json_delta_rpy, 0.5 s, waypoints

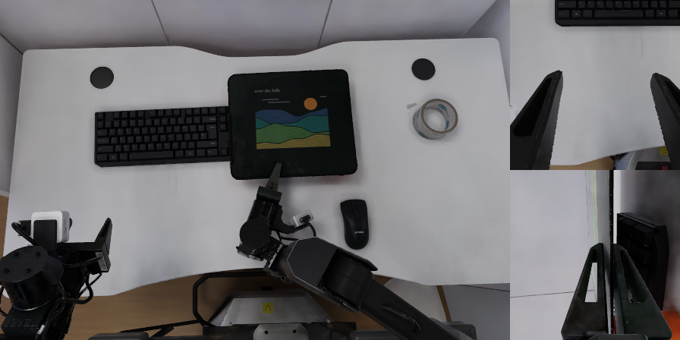R 385 2 65, 94 -31 -13, -12 4 -99, 6. L 251 331 260, 73 1 -68, 1 -100 0, 59. Camera 196 53 945, 21 0 -98, -1 -100 0

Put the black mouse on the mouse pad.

{"right": {"position": {"x": 0.8, "y": -1.5, "z": -6.9}, "rotation": {"roll": -0.3, "pitch": 0.5, "yaw": 0.0}, "grip": 0.32}, "left": {"grip": 0.65}}
